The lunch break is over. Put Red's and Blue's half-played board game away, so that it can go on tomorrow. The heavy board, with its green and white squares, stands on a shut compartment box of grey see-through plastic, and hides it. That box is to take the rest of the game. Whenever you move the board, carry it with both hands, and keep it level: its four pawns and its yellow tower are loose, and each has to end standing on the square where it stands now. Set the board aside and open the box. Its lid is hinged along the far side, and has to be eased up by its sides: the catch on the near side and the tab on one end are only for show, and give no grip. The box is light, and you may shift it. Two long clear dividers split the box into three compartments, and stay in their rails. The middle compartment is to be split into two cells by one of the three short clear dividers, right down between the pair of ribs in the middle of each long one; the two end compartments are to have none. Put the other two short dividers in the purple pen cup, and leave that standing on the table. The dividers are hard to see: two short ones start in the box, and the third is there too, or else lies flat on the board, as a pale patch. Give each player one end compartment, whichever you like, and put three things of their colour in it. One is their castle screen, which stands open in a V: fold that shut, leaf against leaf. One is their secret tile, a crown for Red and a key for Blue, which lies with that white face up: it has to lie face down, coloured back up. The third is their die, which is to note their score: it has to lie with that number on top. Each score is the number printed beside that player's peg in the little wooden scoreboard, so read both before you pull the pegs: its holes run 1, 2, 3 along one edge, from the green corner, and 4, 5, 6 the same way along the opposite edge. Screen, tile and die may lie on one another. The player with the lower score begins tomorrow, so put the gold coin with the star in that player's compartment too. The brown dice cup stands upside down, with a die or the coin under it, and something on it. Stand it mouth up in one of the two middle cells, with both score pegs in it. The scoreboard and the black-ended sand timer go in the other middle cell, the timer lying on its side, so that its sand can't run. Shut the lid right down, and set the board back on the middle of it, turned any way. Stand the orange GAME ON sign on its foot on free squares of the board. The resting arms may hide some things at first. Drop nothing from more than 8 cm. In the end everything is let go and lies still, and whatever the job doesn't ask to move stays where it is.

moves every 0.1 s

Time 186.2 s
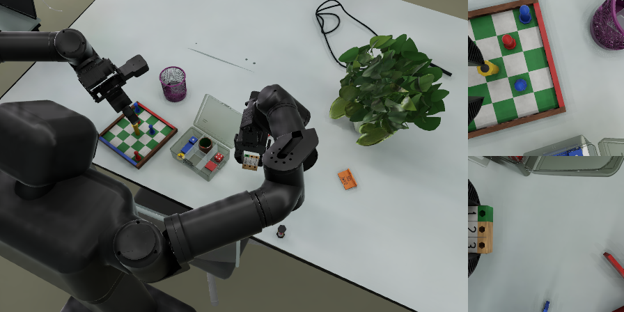C559 R512790419500600500598500479046e526696353 L422781451518598510559497419030e335702439

R468489505500510500490
R469495504499509499490
R467497505499508500490e496493506
R465499506500508500490
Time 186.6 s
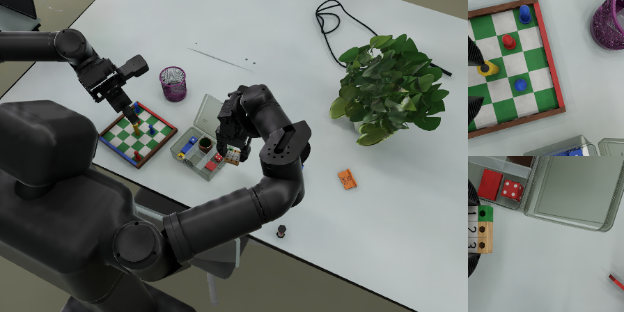C559 R498788421500600500594500465046e525694354 L422781451518598510559497419030e335702439

R466500505500509499490
R478501502500505500490
R477501502499505500490
R470501506500508500490
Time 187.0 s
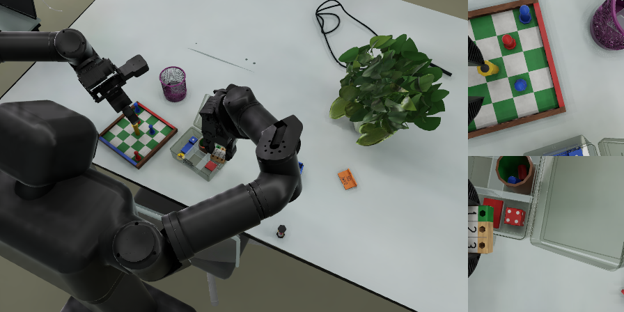C559 R488788423500600500589500454046e523694356 L422781451518598510559497419030e335702439

R464501506500507500490
R477501503500505500490e497513505
R481503502500504501490e498516503
R481505503500505501490
